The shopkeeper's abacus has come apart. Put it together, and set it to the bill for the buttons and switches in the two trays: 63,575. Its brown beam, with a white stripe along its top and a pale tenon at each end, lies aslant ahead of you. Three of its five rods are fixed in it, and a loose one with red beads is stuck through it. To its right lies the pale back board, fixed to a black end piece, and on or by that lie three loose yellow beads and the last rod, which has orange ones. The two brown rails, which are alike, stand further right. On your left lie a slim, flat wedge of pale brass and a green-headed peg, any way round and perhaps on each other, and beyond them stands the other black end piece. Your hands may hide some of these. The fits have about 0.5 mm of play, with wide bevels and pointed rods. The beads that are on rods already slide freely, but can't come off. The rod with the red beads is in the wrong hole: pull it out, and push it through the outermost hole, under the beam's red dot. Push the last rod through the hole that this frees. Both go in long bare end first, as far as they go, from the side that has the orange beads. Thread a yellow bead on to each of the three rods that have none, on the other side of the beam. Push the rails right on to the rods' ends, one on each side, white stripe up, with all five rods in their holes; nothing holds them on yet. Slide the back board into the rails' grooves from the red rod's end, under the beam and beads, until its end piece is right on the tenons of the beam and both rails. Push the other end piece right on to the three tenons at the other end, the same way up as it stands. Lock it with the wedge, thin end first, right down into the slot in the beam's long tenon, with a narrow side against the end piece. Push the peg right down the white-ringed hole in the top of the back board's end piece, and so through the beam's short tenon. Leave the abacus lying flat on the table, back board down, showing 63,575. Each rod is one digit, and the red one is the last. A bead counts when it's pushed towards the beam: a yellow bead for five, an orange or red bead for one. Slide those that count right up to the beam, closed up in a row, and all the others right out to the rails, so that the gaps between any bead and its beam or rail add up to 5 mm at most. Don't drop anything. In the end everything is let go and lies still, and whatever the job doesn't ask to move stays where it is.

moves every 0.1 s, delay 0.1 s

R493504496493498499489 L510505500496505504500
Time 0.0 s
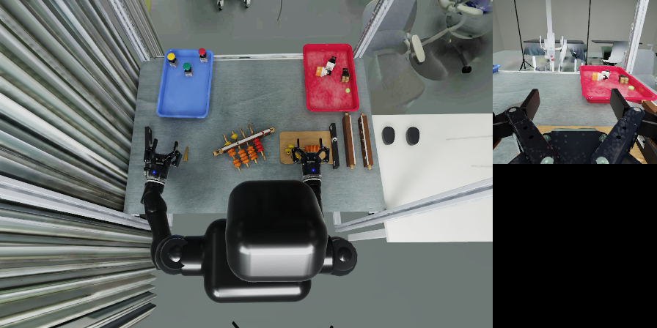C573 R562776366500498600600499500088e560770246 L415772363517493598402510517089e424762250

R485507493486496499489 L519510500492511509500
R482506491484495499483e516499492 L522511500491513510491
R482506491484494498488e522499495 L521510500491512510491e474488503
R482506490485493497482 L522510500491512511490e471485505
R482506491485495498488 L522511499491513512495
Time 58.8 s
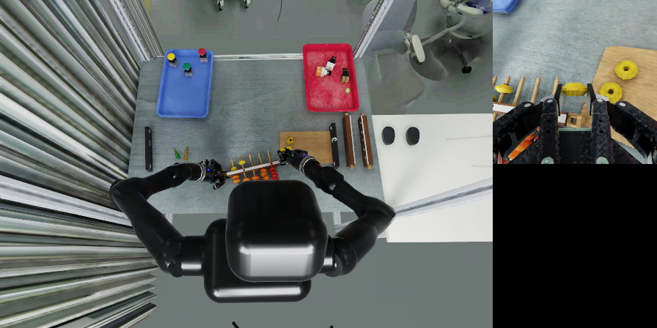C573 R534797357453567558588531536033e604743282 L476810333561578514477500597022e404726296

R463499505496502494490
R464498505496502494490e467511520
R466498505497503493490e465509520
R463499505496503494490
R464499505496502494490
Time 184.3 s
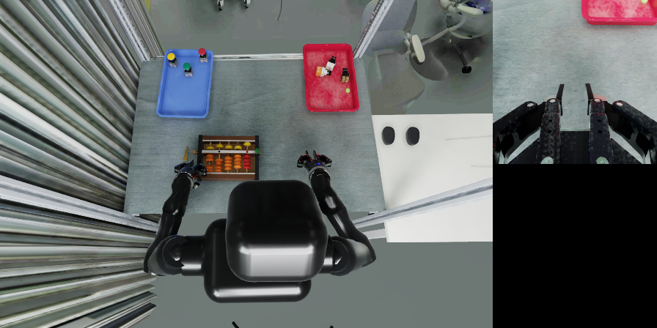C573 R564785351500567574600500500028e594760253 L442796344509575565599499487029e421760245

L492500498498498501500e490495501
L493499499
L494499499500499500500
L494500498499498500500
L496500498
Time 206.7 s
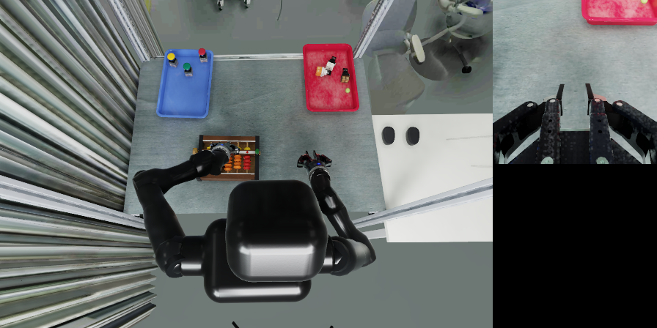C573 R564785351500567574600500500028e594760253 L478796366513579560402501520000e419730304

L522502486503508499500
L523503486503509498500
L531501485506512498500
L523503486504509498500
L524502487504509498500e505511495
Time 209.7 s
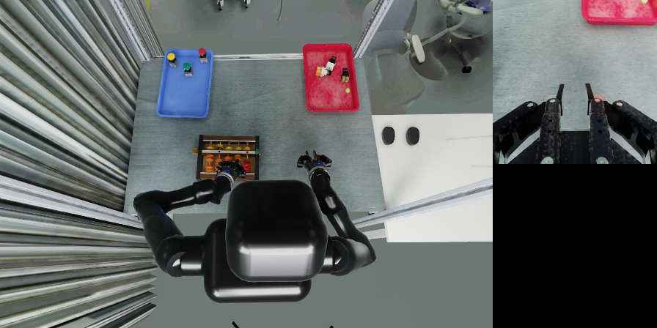C573 R564785351500567574600500500028e594760253 L487800346527567569407499537000e415744289

L500501491
L500501496
L501493500
L501484502
L491487515500497499500e496499497
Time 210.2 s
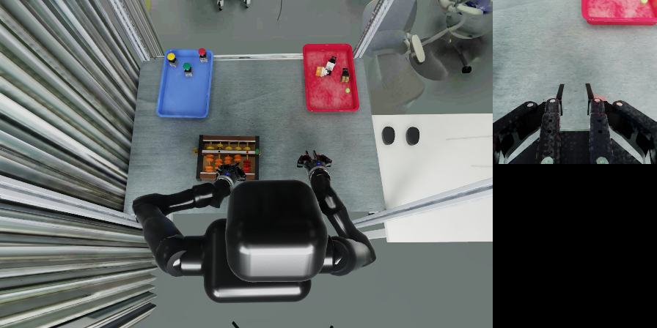C573 R564785351500567574600500500028e594760253 L487797343527568568407500537000e414745286

L480495525500494500500e496503492
L483502516500495500500
L485502516500496500500
L480502522500494500500
L484499519501495500500
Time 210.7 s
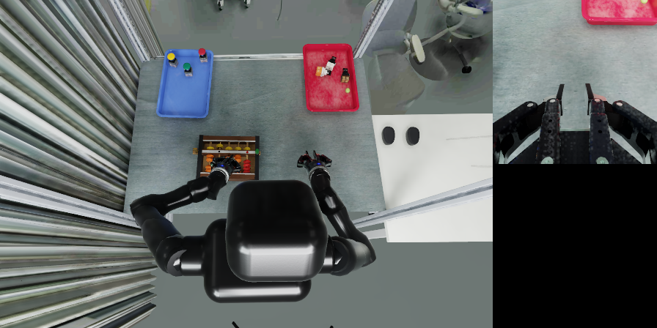C573 R564785351500567574600500500028e594760253 L478797354521568570404501528000e413745285

L494505507e503507493
L499511502e506511490
L501513498
L502506499
L502502496
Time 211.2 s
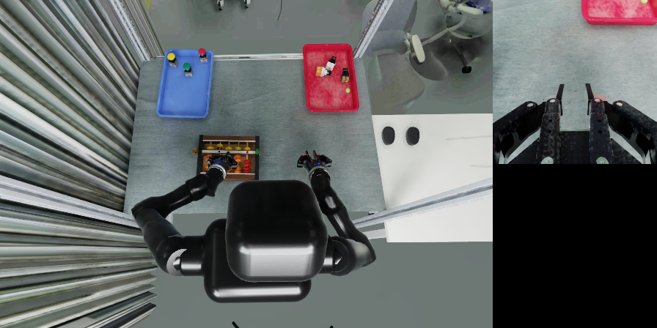C573 R564785351500567574600500500028e594760253 L477800355520568571404500527000e413747282

L501501491
L501501488
L500502487e499508486
L500502492e501508487
L502503495
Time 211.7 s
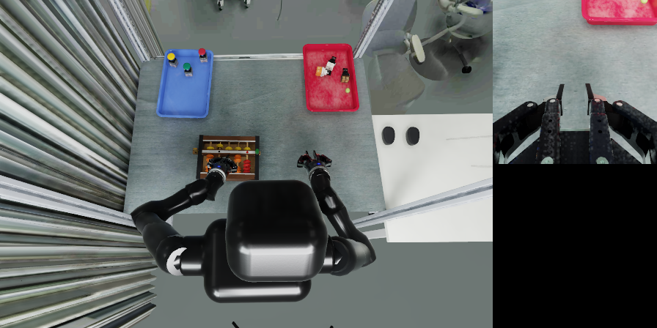C573 R564785351500567574600500500028e594760253 L476800352520567572404500526000e413748280

L503503496
L503493499
L503484501
L501487503
L500495503
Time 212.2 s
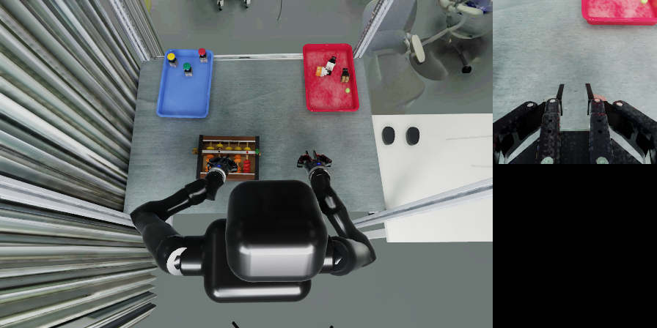C573 R564785351500567574600500500028e594760253 L477796352520568571404501527000e412748279

hold
hold
L490499490500498500500
L480500478500495500500
L484502482500496500500
L484502482500496500500e493506475
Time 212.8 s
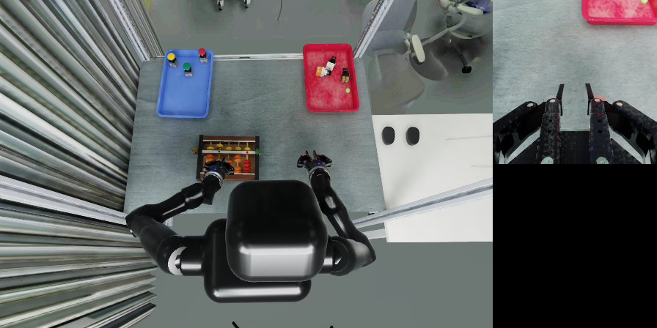C573 R564785351500567574600500500028e594760253 L472796347517568571403501523000e409747275

L479500478500494500500e492507467
L485505479498495500500
L494509491
L499512498
L500511499e508510486
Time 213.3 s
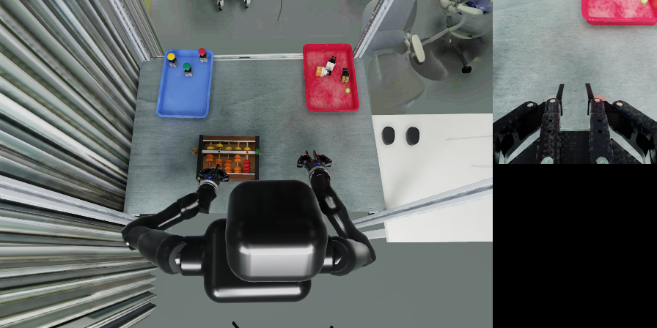C573 R564785351500567574600500500028e594760253 L466798340512568573401500517000e407750266

L501507499e509510486
L501504504
L501501510
L502498514
L502498515e509506502
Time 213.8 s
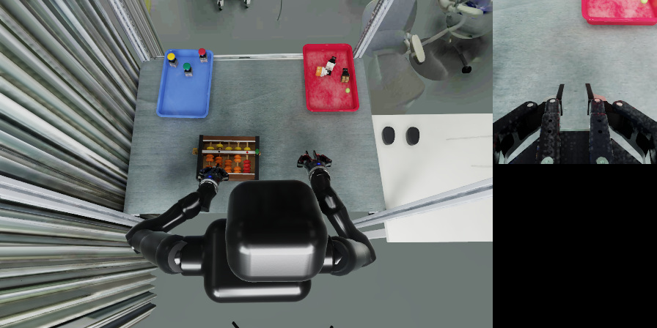C573 R564785351500567574600500500028e594760253 L466800343512568572401500516000e410752264

L502499510e507505499
L501501502
L501502493
L501503486
L500503482
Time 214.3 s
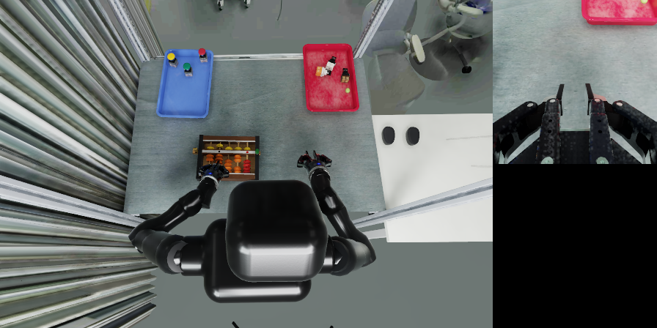C573 R564785351500567574600500500028e594760253 L466800343512568573401500516000e411753263

L499503482e500504480
L500502489e502504485
L502502495
L502493499
L502484502
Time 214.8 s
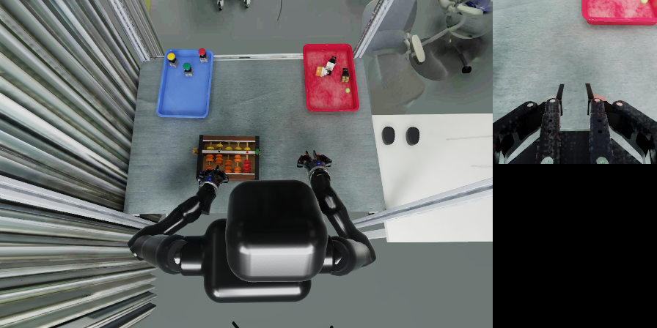C573 R564785351500567574600500500028e594760253 L466799339512568572401500516000e411754259

L501487519
L501495533e512505516
L501498526e513506510
L502498525
L502500532
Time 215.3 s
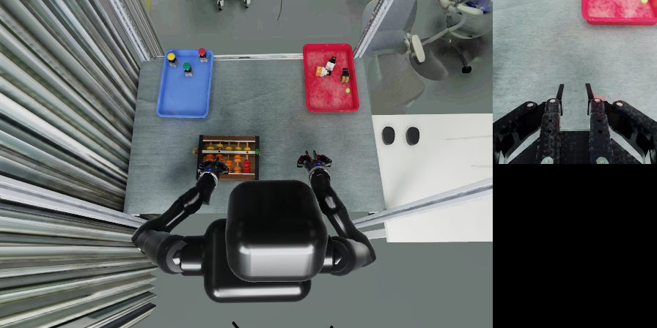C573 R564785351500567574600500500028e594760253 L466797350512568572401500517000e414755265

L502498526
L502498526
L502500530
L502497527
L502503513
